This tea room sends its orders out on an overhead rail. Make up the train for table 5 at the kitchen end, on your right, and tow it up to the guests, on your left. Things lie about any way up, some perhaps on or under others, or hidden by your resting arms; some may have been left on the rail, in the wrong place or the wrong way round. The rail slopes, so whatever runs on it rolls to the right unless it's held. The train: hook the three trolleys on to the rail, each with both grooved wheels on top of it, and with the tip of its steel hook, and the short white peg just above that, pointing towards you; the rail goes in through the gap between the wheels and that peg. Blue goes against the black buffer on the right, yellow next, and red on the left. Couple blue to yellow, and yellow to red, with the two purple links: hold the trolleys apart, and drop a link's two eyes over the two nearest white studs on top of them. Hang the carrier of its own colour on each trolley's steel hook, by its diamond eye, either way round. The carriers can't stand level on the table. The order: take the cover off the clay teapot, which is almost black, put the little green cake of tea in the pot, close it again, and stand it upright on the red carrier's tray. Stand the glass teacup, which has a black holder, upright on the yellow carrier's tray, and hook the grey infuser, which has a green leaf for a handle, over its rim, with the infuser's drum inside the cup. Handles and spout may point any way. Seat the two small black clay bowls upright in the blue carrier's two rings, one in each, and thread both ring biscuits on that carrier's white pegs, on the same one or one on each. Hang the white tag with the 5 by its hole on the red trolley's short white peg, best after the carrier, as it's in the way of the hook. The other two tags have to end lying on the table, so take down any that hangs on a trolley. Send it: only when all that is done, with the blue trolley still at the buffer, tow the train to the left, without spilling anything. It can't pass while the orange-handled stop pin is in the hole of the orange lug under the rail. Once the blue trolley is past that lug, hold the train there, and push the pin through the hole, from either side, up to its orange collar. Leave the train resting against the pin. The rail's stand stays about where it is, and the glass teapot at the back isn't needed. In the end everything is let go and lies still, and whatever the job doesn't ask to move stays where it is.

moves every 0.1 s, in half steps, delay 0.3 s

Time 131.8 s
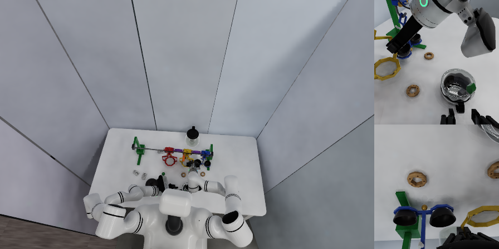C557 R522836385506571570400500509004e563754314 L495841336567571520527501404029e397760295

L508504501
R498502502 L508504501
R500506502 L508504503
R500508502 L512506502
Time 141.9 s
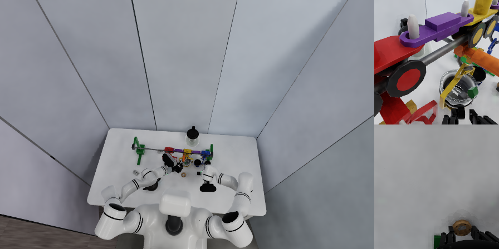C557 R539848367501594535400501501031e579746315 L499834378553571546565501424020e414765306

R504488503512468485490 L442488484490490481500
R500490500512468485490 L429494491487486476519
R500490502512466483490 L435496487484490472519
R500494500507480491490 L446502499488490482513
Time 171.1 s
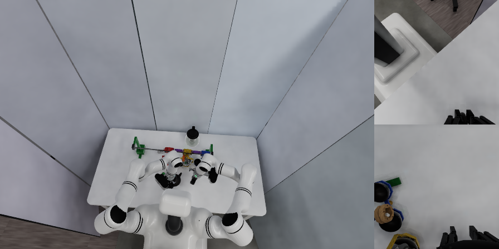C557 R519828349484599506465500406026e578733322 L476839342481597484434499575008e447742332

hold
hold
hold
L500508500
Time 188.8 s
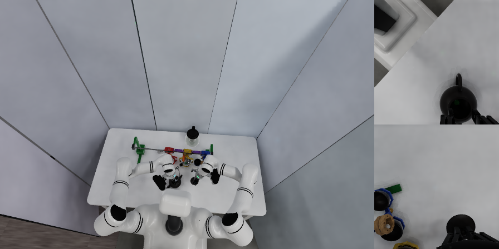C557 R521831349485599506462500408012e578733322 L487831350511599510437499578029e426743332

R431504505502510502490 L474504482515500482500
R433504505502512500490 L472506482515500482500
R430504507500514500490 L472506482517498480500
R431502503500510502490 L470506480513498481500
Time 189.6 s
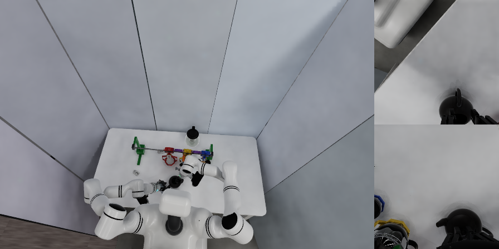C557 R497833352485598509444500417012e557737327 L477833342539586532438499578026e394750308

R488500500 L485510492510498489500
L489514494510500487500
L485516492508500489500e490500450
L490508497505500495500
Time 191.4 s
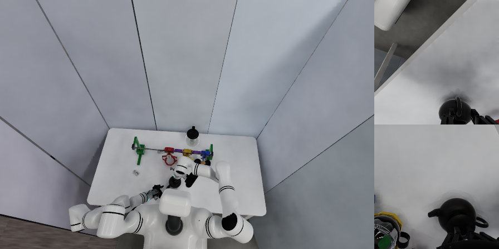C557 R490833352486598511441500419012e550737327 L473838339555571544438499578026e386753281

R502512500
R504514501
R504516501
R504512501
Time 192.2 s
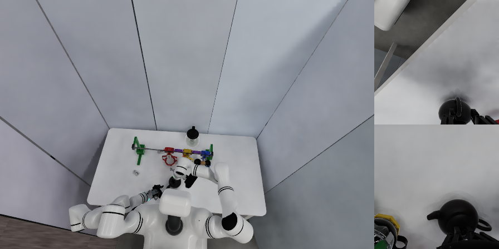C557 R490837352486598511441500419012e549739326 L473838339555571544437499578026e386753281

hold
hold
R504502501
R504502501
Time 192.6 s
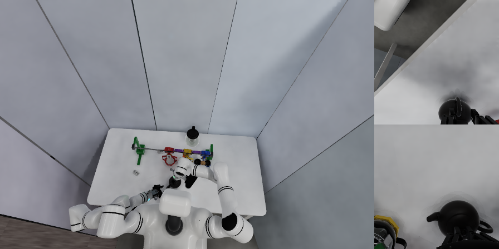C557 R490838352486598511441500419012e548738326 L473838339555571545437499578026e386753281

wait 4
R500500500498500500514
R500500500498500500509
R500500502500500500506
hold
hold
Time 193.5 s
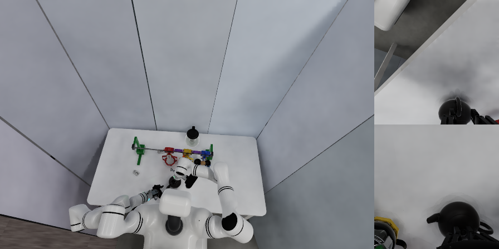C557 R490838352486598510441500419017e549738326 L473838339555571545437499578026e386753281

hold
R500492500 L507510507
R500484498 L517520512498500498500
R504478499 L522520515
R506478501 L522518513
R506480503 L519514509
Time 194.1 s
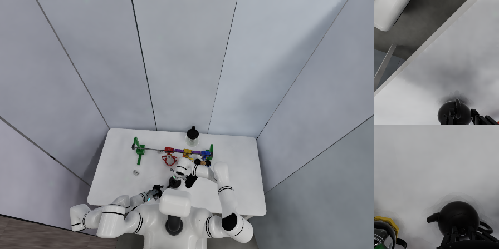C557 R490837352486598510441500419020e549738327 L473840340554571545437499578026e387754282

R504484501 L517510506
R502490500 L512506504
R502492502 L508504501
R502490500 L508504501
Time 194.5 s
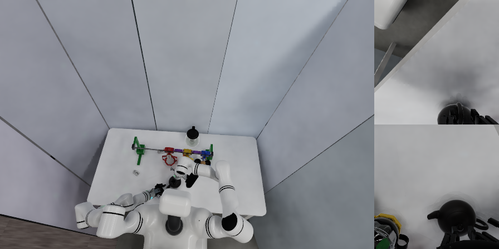C557 R491834351486598510441500419020e550736328 L476844342555571544437500578026e390757284

R504488501 L508504503
R504486501 L510502503
R504486501 L508504503
R502492500 L506502503
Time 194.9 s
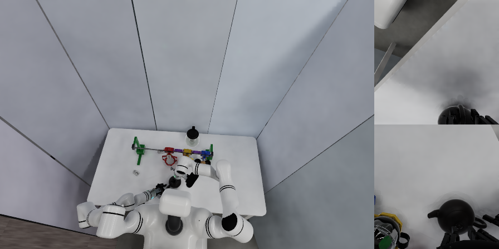C557 R491832351486598510441500419020e551735328 L477845343555571544437500578026e391758285

R502496502 L504500501500500498473
L504498501500500498473
L502498500500500500485
L502500500500500500492
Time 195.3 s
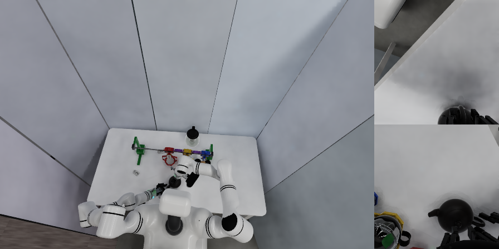C557 R491830351486598510441500419020e552734329 L478846344555571544437500578015e392759286

L502500500500500500492
L502500498500500500492
hold
hold
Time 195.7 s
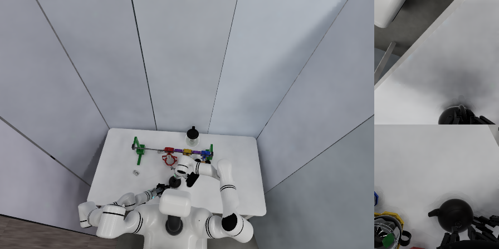C557 R491830351486598510441500419020e552733329 L479846344555571544437500578008e392759285

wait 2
R503488506500510498510 L500490500
R506476513503520496510 L500480500
R510464519504526497507 L499470506500494500492
R515458526504530497500 L496464512500490500492
R516454530506532497500 L494462517500482500492
R516450530506534497500 L489464523500476500492
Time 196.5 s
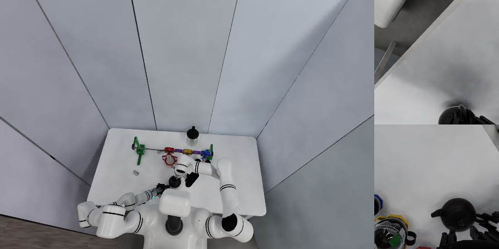C557 R492825353489599513431502428030e551731330 L478843344554571545436500577008e392759285

R516450530508536499500 L491468525500472500492
R516450530508536499500 L488470529500468500492e528524473
R516450530508534499500 L490474531500468498492e534526474
R516448530508536499500 L492476533502470498492
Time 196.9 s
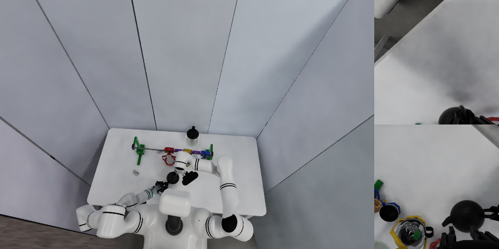C557 R495817358494598518416505446030e550727331 L476837347547572552426500567008e393760281

R516450528510536499500 L494488527502474498492
R516450528510536501500 L497496522503480496492
R510470519506520501500 L498500512502490498492
R510474517506516501500 L499508508
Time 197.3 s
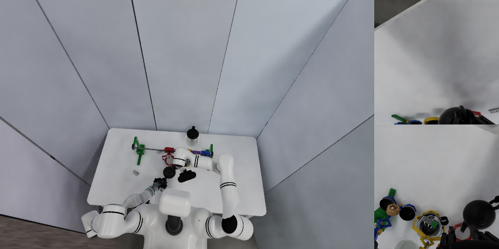C557 R498807364500597524405507471030e550721332 L473833353534572561413499549008e399765276

R512472518506522501500 L501512508502498500492
R510470519508520501500 L501510508
R506482513504512501500 L503502506e501500506
R506490513504512501500 L501498504
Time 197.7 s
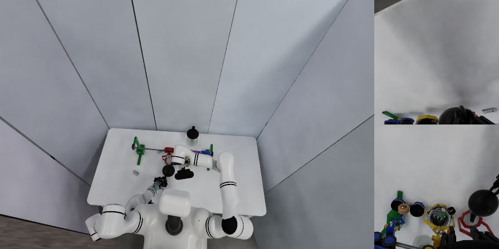C557 R501799368504596529401507491030e549717333 L472835355530571564410499543008e404768273

R508492515504514501500 L501498504
R508492515504512501500
R504494513504510501500 L502498502
R505500511504508501500 L502496502
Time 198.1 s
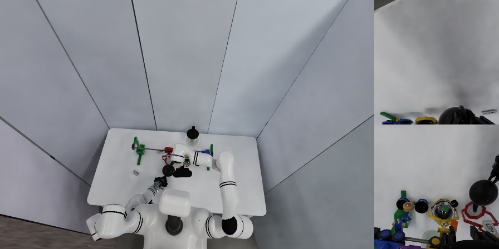C557 R502796371507595532400507501030e548716333 L472835356530571564409500542008e404768273

R505506509 L502496502
R505510509500504500500
R505512509500506500500e496516497
R503510506e496516497
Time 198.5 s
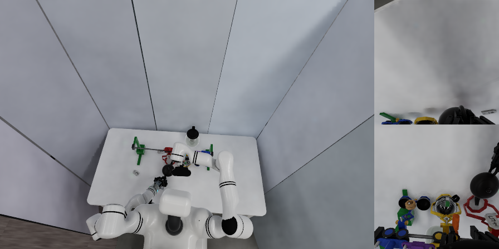C557 R503795373508594533400506507030e547716333 L472835356530571564410499543008e404768274

R502508500
R502504500
hold
hold
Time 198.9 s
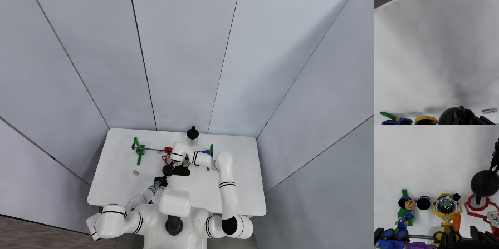C557 R503796374509594534401506509030e547717333 L472835356530571564410499543008e404768274

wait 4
L501502508
L502502518
L501502526
L502502529
L502502529
L504502529
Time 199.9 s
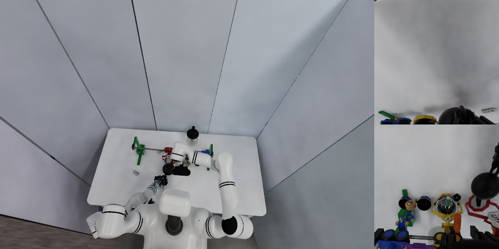C557 R504797374509594533401506509030e547718332 L473835359530571564410499543008e404768276

L504502529
L502502531
L502502531
L504500531
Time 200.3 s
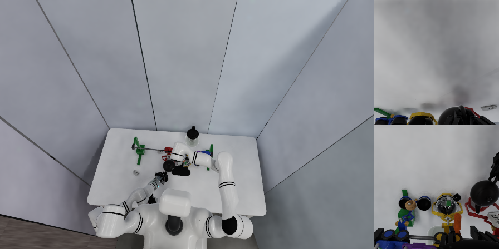C557 R504797374509594533401506509030e547718332 L473835365530570564410500543008e405768282

L502502529
L502502529
R501514504 L500504528
R503528508 L501504526
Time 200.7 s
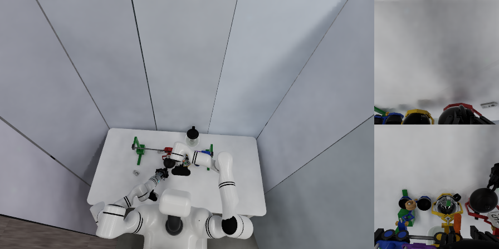C557 R504797374509594533401506509030e547718332 L474835372530570564410500543008e406768289

R503522504 L500504514
R501518504 L501504506
R501520506 L500506502
R501522506 L500508502
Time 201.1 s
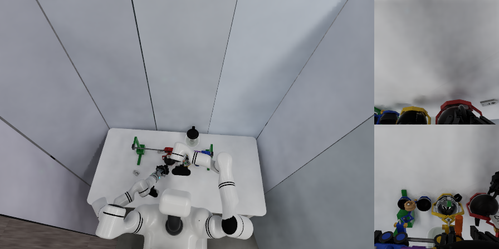C557 R504800375509594533401506509030e547720332 L474835377530570564410499543008e407767293

R501518504 L500506502
R501514504500500502500 L500504502
R500508502
R502508502 L498506502
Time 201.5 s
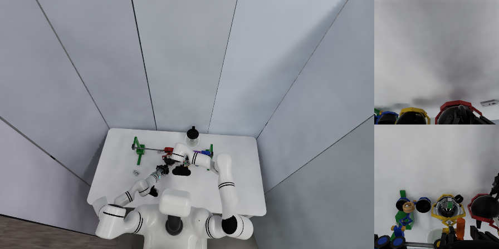C557 R504804377509594533401506509030e547721332 L474836377530571564410499543008e407767293

R501510504 L500506502
R501512504 L500506500
R499510504 L500506500
R500506502500498500470 L498506500
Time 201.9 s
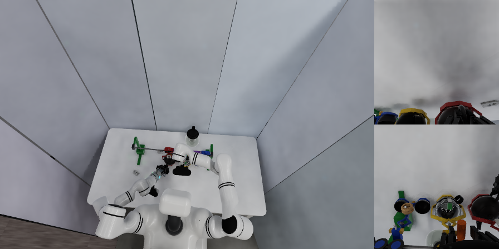C557 R505806377508594533401505509030e547723332 L474837377530571564410499543008e407767293

R500502500500498500470 L498504498
R500500500500500500482 L496504497
R500500500500500500487 L496504497
R500500500500500500487 L496504497
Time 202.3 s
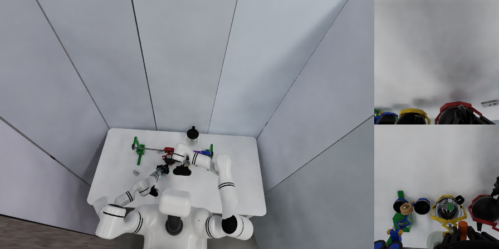C557 R505807378508594533401505509014e547723332 L475837378530570564410499543008e407768293

R500500500500500500487 L498504498
L498504498
L498504498
L498504500
L498502500
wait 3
R499500494 L500500500502500500514
R499498490 L500500500502500500509
R498498484 L499492494500500498506
R499498480 L497482490
R499500476 L492470485502502500500
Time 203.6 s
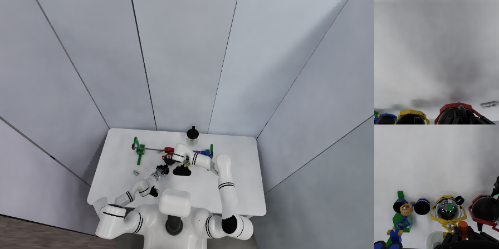C557 R505807377508594533401505509014e547723332 L474838377529570565410499543013e407768293

R499500474 L490460483502504502500
R500500472 L493442489502508502500
R498500469 L492430497500512502500
R499500480 L495446505502510502500e465464536
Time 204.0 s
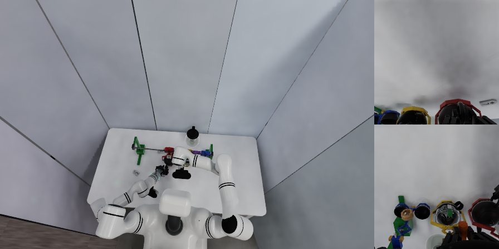C557 R504807371508594533401505509014e548724332 L473832374531570564410499544017e404765293

R500500484501500504490 L498448512504512503511
R499500480501500506490 L504436513502516502511
R501500480501500506490 L503424521504516503507
R502500486503500508490 L502426518504516503500
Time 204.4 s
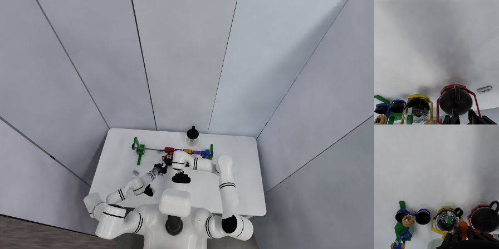C557 R503807367507594533400504509014e549724331 L472823373534571561413499550018e397760297

R503500490503500510490 L504426519502518502500e470414557
R501500492501500510490 L503424521504518503500e472406557
R501500496501500506490 L503420523506518503500
L504426519504518503500
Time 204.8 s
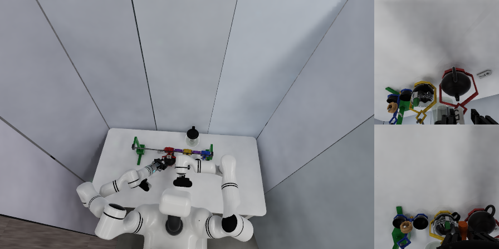C557 R503807363502594534400499509014e554726331 L473810375540572557419498559027e391748307

L506434519504514503500
L502454516504510501500
L506464515504508501500
L506470515502508500500
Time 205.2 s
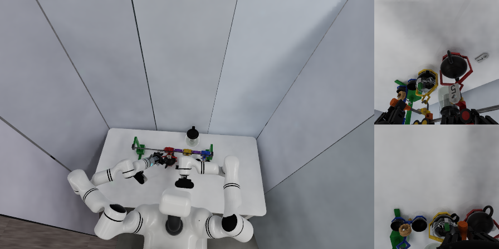C557 R503807362499594534400496508014e557727331 L474794379545572552428495569027e387729316

L510470515502508498500
L504476515502506498500
L505480509
L503486506
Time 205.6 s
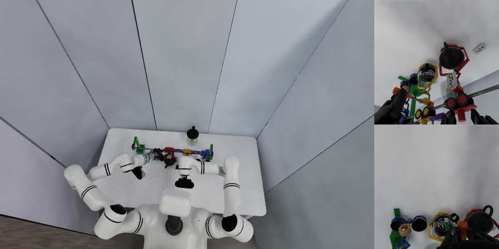C557 R503807362499594535400495508014e557727331 L475789381548572550432495573027e387721318

L507492509502504500500
L509494511e507488509
L509494511
L511494511502504500500
